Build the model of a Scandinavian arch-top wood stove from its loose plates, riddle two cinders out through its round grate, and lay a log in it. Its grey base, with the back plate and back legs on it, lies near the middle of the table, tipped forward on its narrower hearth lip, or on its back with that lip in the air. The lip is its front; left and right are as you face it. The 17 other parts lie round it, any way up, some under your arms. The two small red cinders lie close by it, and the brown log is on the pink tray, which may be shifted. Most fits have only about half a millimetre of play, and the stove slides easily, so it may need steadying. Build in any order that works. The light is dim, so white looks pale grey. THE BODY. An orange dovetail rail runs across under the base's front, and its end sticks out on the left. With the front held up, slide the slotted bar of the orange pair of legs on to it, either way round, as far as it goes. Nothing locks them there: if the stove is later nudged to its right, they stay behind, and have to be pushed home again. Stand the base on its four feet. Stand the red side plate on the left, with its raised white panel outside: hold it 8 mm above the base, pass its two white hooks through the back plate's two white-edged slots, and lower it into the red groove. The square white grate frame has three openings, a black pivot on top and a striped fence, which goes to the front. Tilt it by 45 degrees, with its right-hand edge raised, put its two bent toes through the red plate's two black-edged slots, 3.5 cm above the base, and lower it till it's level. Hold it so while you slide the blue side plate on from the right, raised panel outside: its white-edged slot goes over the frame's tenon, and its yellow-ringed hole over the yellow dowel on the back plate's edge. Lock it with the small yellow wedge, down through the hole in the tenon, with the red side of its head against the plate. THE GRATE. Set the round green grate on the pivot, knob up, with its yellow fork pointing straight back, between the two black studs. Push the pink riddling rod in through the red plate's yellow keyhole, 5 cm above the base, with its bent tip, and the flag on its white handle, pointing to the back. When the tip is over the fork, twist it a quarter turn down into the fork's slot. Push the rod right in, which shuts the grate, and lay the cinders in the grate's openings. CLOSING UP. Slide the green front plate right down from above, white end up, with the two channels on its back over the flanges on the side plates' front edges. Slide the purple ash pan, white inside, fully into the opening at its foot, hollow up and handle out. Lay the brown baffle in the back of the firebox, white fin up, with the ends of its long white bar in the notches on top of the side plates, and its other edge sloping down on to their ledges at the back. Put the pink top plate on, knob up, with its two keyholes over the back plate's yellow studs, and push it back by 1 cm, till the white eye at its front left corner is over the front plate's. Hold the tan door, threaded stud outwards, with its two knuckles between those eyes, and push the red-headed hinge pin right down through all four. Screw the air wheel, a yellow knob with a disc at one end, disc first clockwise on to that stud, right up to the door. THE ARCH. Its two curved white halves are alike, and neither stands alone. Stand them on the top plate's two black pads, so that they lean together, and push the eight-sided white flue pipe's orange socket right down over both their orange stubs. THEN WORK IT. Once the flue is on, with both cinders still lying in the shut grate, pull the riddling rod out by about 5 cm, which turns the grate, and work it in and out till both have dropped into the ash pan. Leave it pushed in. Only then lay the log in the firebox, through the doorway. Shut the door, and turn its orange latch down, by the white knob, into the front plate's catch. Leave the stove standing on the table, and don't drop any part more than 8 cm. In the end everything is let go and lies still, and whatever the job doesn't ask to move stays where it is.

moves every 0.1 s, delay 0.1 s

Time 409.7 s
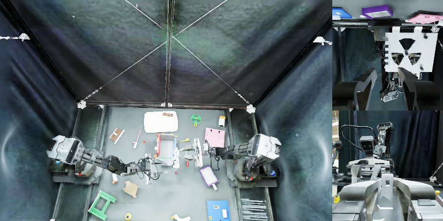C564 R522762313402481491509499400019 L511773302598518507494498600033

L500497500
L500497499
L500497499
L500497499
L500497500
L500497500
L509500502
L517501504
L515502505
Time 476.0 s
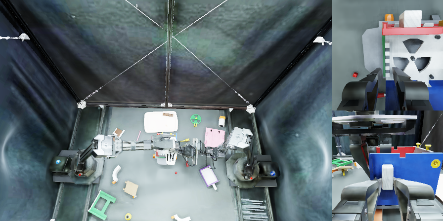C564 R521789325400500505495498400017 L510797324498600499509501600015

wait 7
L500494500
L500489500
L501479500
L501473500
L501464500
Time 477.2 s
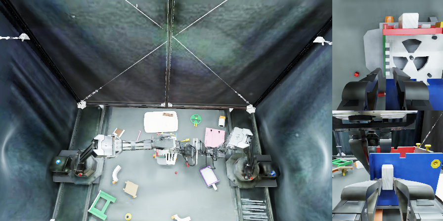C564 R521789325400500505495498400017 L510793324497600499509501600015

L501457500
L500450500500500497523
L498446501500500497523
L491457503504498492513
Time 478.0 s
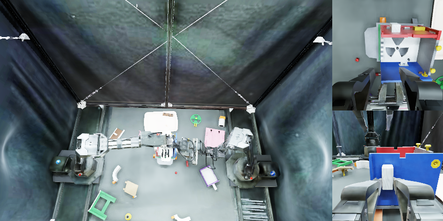C564 R521789325400500505495498400017 L506772326517598511503488599037

L489498503511501476500
L488499504509502475500
L487500505508504475500
L486501504506506475500
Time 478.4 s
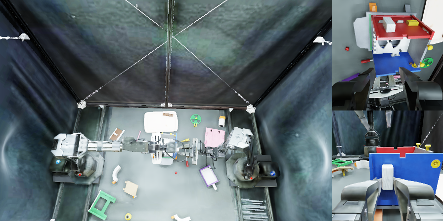C564 R521789325400500505495498400017 L502770328546586521499477597037

L485502504505506475500
L484503505502506475500
L483504507501507475500
L482506509498506475500
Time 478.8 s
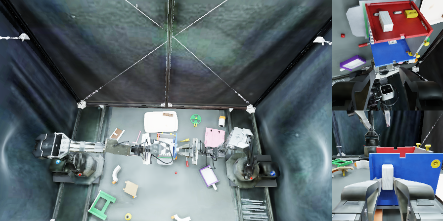C564 R521789325400500505495498400018 L499769328570569520498473596037

L483509507497507476500
L484510505494508477500
L484512505491507478500
L485513505488507479500
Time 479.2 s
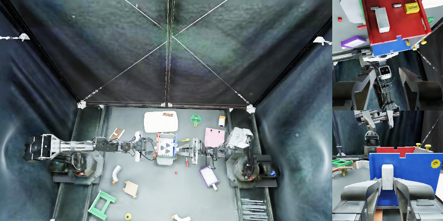C564 R521789325400500505495498400018 L494768330591541509500479598037

L485515504486508481500
L483523504486508485500
L481529504486507489500
L482538503490504495500
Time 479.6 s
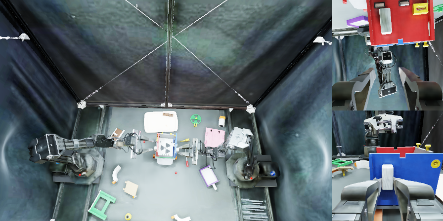C564 R521789325400500505495498400018 L490772331598519495506493600037

L484544503494501499500
L489545500497500502500
L492543501497499502500
L494536502497498502500
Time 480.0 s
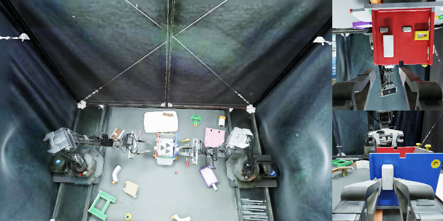C564 R521789325400500505495498400018 L487784331598517492509495600037

L494530502497498502500
L494520501497498502500
L494514501498499502500
L494511501498499503500
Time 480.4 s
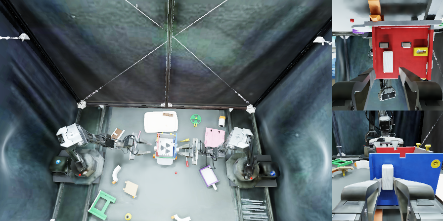C564 R521789325400500505495498400018 L488788332598516492508496600037

L494509501498499503500
L494509501498499503500
L493509501498498502500
L494508501498498502500
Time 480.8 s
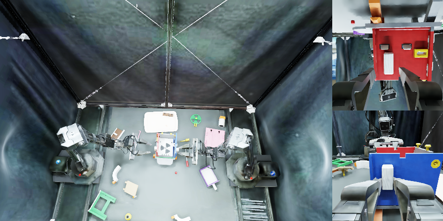C564 R521789325400500505495498400018 L487789332598517492509496600037

L494508501498498502500
L494509500
L494508500
L494509500498499502500
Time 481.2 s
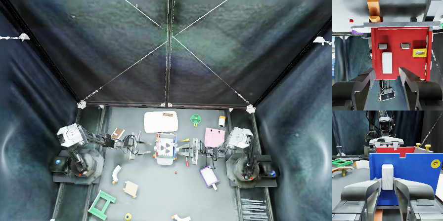C564 R521789325400500505495498400018 L487789332598516493508497600037

L494509500498499503500
L494509499
L493510500498499503500
L494509499
L494508500
L492511500498499503500
L491513499498499504500
L489515500497498504500
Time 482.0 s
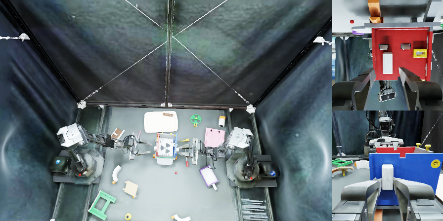C564 R521789325400500505495498400018 L487789332598517493508497600037

L490513500497498504500
L492511500497498503500
L493510500498499503500
L493510500498499503500
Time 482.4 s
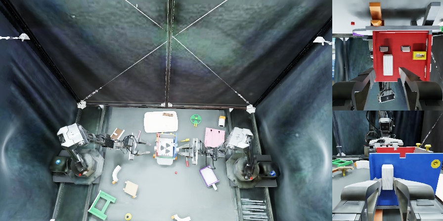C564 R521789325400500505495498400018 L486790332598518493508497600037

L493510501498499503500
L493510501498499503500
L493510501498498502500
L493509500498498502500
L493509500498499502500
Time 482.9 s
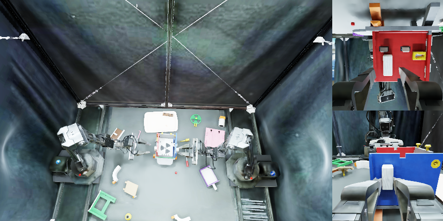C564 R521789325400500505495498400018 L486790332598518493507497600037

L494510499498499503500
L494510499498499503500
L494509500498499503500
L494510499498499503500
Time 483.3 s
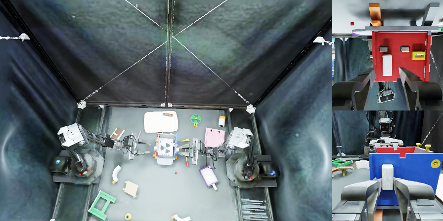C564 R521789325400500505495498400018 L486790332598518493507498600037

L493509499498499503500
L493509499498499502500
L494509499498499502500
L494508499498499502500
L494510499498499503500
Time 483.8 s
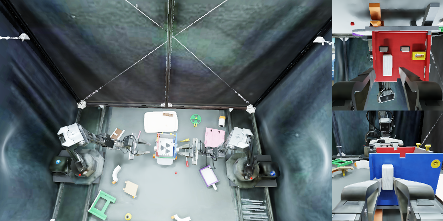C564 R521789325400500505495498400018 L486790332598518493507498600037

L494510499498499503500
L502510499498500502500
L510509498
L513508498499501501500
L513508497
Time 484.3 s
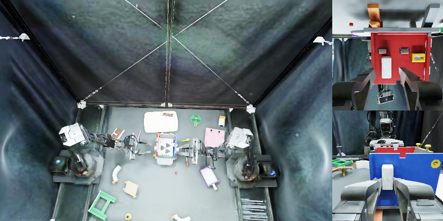C564 R521789325400500505495498400018 L489791332598518493508498600037

L510509498
L507508499
L506509498
L506509499
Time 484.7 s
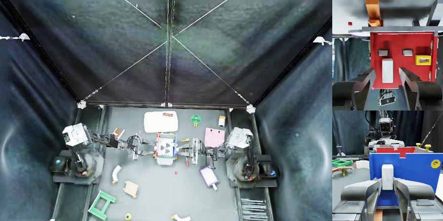C564 R521789325400500505495498400018 L493791332598518493508497600037

L505509499
L502508499
L500507499
L497509500498499503500
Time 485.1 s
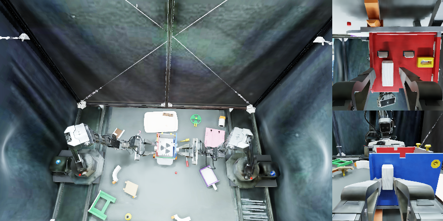C564 R521789325400500505495498400018 L494792332598518493508497600037

L494510500498499503500
L494510500498499503500
L495509499
L495508499
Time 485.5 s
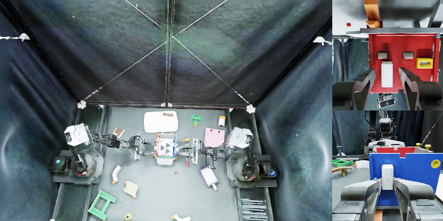C564 R521789325400500505495498400018 L494792332598519493508498600037

L495508499
L495508499
L495507499
L495508499
L495507499
L495508499
L495507499
L495508499
L495508499
L495508499
L495508499498499502462
L495508500498499502462
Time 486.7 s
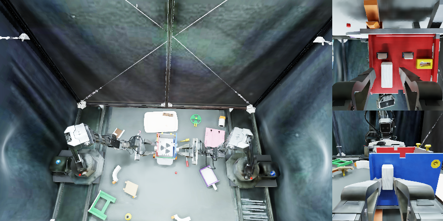C564 R521789325400500505495498400018 L494792332598519493508498600030

L495508499498499502477
L495508499498499502483
L495508499498499502483
L495508499498499502483
L495508499
L495508499
L495507499
L496507500
L496507499
L496507499
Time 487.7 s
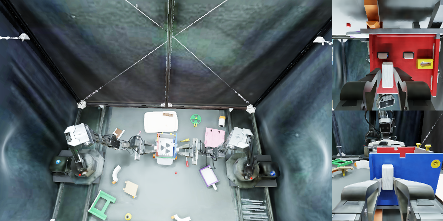C564 R521789325400500505495498400018 L494792332598519493507498600018

L496507499
L496507499
L496507500
L496507499
L496507499
L496507499
L496507500
R497502500 L496507499
R494503500501499499490 L496507499
R495503499 L496507499
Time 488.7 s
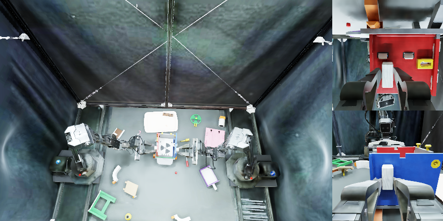C564 R521790325400500505495499400018 L494792332598518493507498600018

R493502499 L496507499
R492503499500498500490 L496507499
R493502499 L496507500
R495502499 L496507499
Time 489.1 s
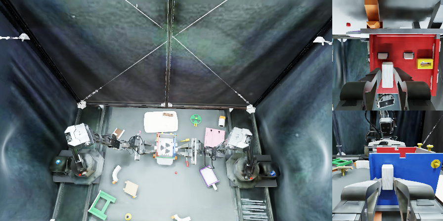C564 R520790325400500504496499400018 L494792332598518493507498600018

R497501499 L496507500
R497499500 L496507499
R497500499 L496506499
R497499499 L496507499
R498499499 L496507499
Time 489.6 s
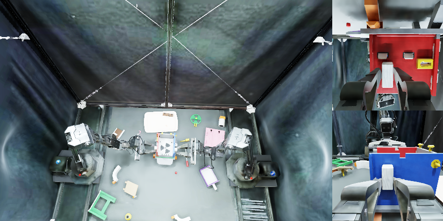C564 R519790325400499504496499400018 L494792332598518493507498600018

R498499499 L496507500
R498500499 L496507499
R498500499 L496507499
R498500499 L496506499
R498500499 L496507500
R498500499 L496507500
R498500499 L496507499
R498499499 L496507500
R498499499 L496507500
R498500499 L496507499
R497499499500498500490 L496507499
R495499500 L496507499
R496500499 L496507500
R496500499 L496506500
R496500499 L496507500
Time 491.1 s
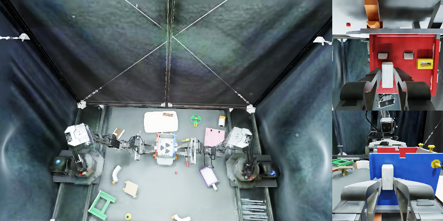C564 R519790325400499503497499400018 L494792332598518493507498600018

R496499499 L496507500
R496500499 L496507500
R496500499 L496506499
R496499499 L496507499
R496500499 L496507499
R496499499 L496507499
R496500499 L496507499
R496500499 L496507499
R496499499 L496507499
R497500499 L496507499
R499502498 L497507499
R501504496500499499490 L497506499
R503506495 L498505499
R504506495 L497506499
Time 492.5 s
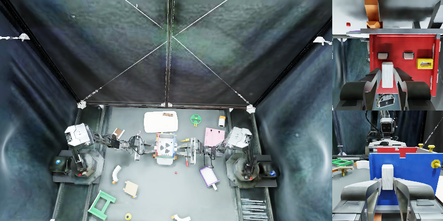C564 R519790325400499503497499400018 L494792332598518494507498600018

R503506495 L497506499
R502505496 L497506499
R501503498 L497506499
R500500500500500499490 L498505500
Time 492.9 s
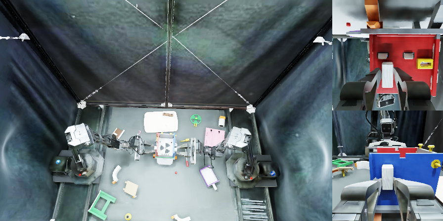C564 R519790325400499503497499400018 L494792332598518494507498600018

L498505500
L497506499
L497505499
L497506499
L497506499
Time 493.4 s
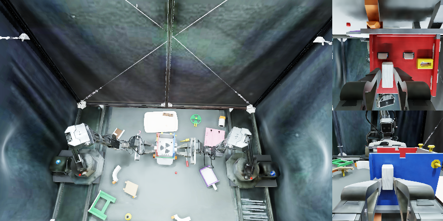C564 R519790325400499503497499400018 L494792332598518494507498600018

L497506499
L497506499
L497506499
L497506499
L497506499
L497506499
L497506499
L498504500
L498504499
L498504499
L498504499
L498504499
L498504500
L498504499
L498504500
L498504499
L498504500
L498504499
L498503499
L498504499
R500501499500500500514 L498504499
R500500499500500500511 L498504499
R500500500500500500508 L498504499
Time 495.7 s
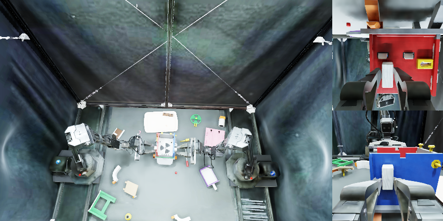C564 R519790325400499503497499400023 L494792332598518494507498600018

L498504499
R500500502 L498504499
R499499503 L498504499
R499499503 L498504499
R500499502 L498504499
R500499502 L498504499
R500499502 L498504499
R499498503 L498504499
R499499502 L498504499
R499498502 L498504499
R500499503 L498504499
R499498503 L498504499
R499498502 L498504499
R499498503 L498504499
R499498503 L498504499
R499498503 L498504499
R499498503 L498504499
R499498503 L498504499
R499498503 L498504499
R499498503 L498504499
R499497503 L498504499
R499498502 L496506500
R499498503 L495507500
R499498503 L495507500
R500499503 L496507500
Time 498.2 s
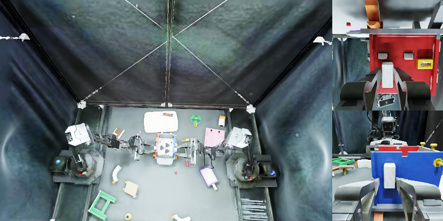C564 R519790324400500502498499400027 L494792332598517493507498600018

R499498503 L496507500499499503490
R499498503 L495507500499499503490
R499498503 L496508499499500503490
R499498503 L495508499499499503490
R499497503 L495508500499499503490
R500498502 L496507500499499503490
R500499502 L496507499499500503490
R500499502 L496507499499500503490
R500499502 L496507499499500503490
R500500502 L496507500499499503490
R499499502 L496507500499499503490
R500500502 L496507500499499503490
R500500502 L496507500499500503490
L496507500499500503514
R500500502 L496507500499499503513
R500500502 L496507500499499502511
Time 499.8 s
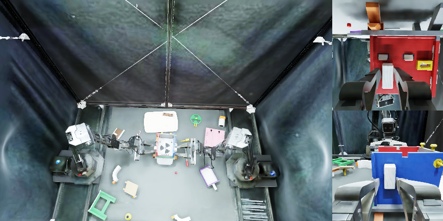C564 R519790324400500502498499400027 L492796331597522493507501600028

L501496501
R500499502 L503494501
L503493501
L504492502502500497500
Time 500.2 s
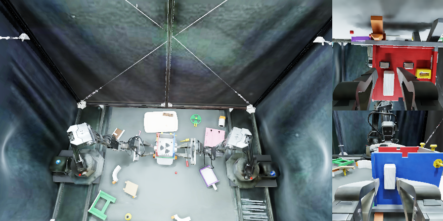C564 R519790324400500502498499400027 L492797331597522494506501600030

L503493501
L503493501
L503492502
L503492502
L503492502
L503492502
L504492501
L504492501
L503492502
L503492502
L503492502
L503492502
L504492501
L506489501502501497500
L508487501502501496500
L507488502502501496500
L507489502502501496500
L506491502502500497500
L506490502502500497500
